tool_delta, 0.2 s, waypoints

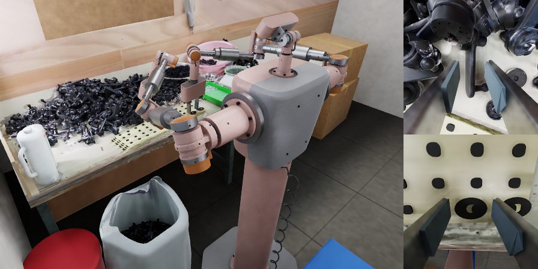R -47 704 1260, -6 99 9, 70 -2 71, 45. L -292 691 1276, -34 93 11, 40 4 91, 29. Camera 740, 0 56 83, 100 0 0

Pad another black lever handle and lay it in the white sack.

R500500500500500500501 L500500514500500500498
